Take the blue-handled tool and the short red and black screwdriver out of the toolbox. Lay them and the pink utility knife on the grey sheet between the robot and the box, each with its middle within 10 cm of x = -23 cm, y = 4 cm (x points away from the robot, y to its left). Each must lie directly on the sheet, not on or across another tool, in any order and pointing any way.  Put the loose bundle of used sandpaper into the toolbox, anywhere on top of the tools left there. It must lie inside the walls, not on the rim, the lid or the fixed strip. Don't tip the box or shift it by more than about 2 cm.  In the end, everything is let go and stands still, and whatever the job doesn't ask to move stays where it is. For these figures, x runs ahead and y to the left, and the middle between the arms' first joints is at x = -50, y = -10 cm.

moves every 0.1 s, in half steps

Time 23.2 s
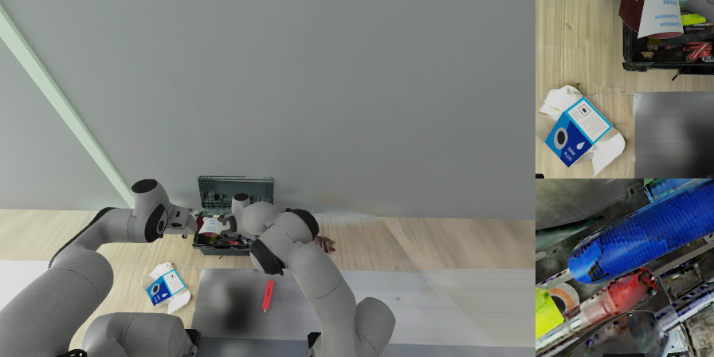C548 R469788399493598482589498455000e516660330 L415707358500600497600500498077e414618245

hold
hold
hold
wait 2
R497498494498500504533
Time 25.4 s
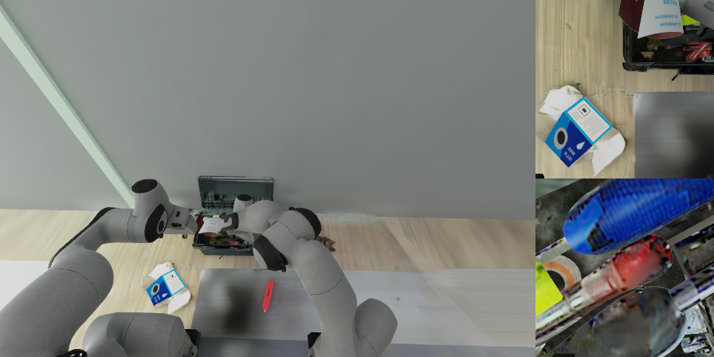C548 R467790395484596475588502453045e519661333 L415707358500600497600500498077e414618245

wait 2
R500506496
R499514493501502498500
R499518493
R498516495
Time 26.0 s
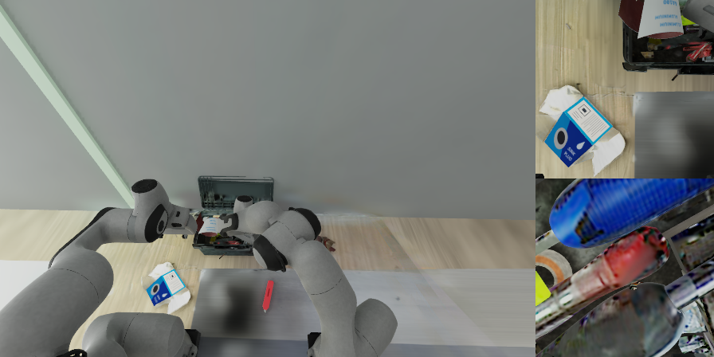C548 R467791394485595474588501453045e518661333 L415707358500600497600500498077e414618245

R498518499
R497520501
R497518501
R496518503
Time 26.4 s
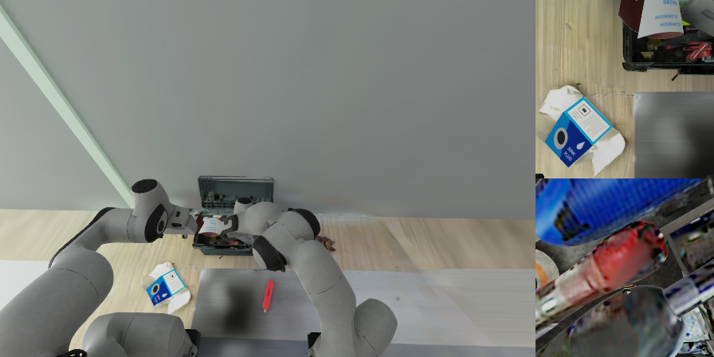C548 R467793393485595474588501452045e518663333 L415707358500600497600500498077e414618245

R495516504
R495510506503502499495
R495508506503502499495
R494504508503502499494
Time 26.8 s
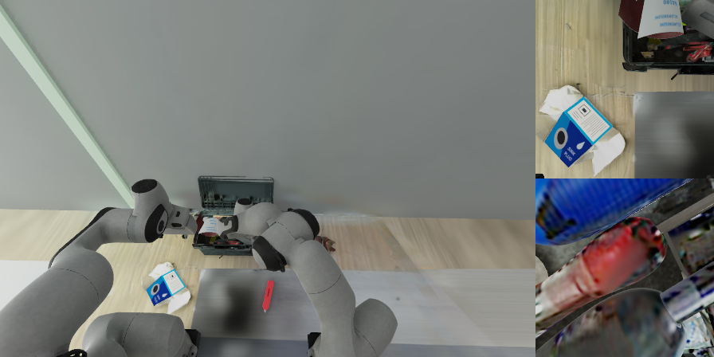C548 R467795393485595474588501452036e518663334 L415707358500600497600500498077e414618245

R494504508503502499494
R494504508503502499494
R494504508503502499494
R495504506503502499494
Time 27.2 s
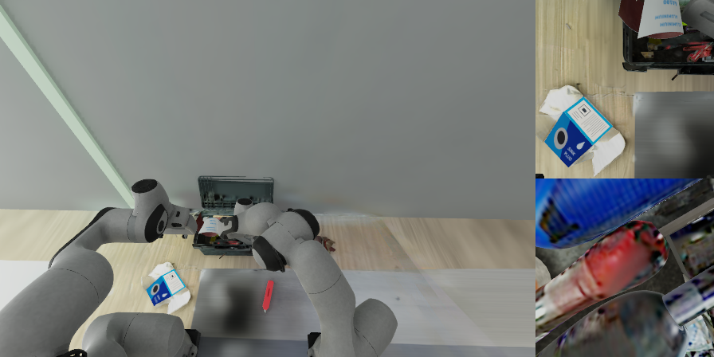C548 R467795393485596475588501452029e518663334 L415707358500600497600500498077e414618245

R495504506503502499495
R495504502501502498494
R496502498498500499494
R499502497498500499495
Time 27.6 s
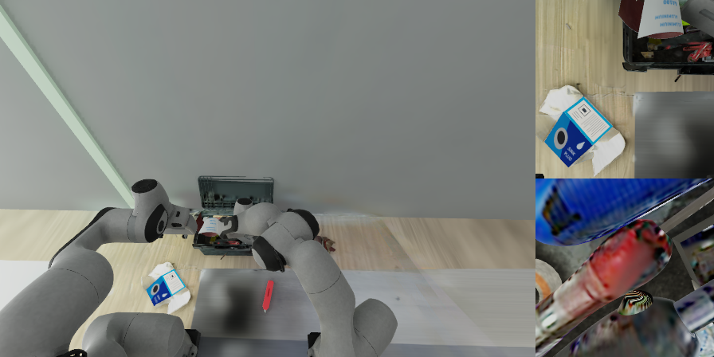C548 R467795394484596476587502452026e518664334 L415707358500600497600500498077e414618245

R500502496498500499495
R500502496498500499507
R500502496
R500502496
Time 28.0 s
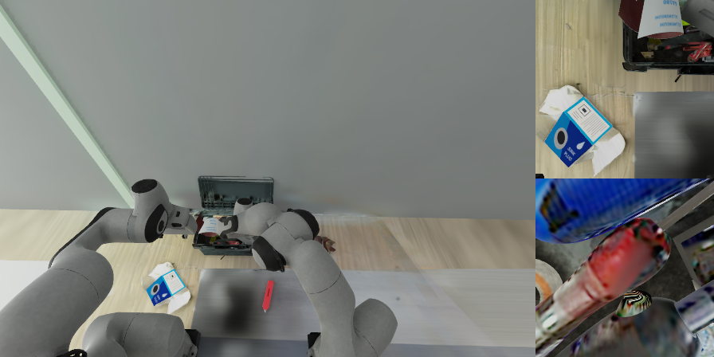C548 R466795394484596476587502451026e518664334 L415707358500600497600500498077e414618245

R500502496
R500502496
R500502496
R500502496
R500502496
R500502496
R500502496
R500502496
R500502496
R500502496
R501492498
R501480498
R504466502502498496500
R506454505503498495500
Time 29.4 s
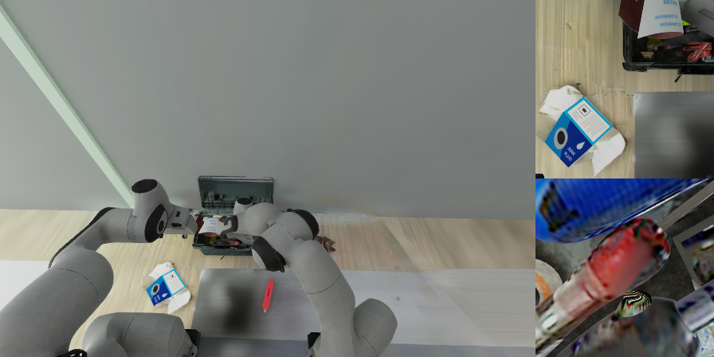C548 R466795394485596475587501451026e517664333 L415707358500600497600500498077e414618245

R515438515507496490500
R522424523515494485500
R530408529520492483500
R536398530524490483506
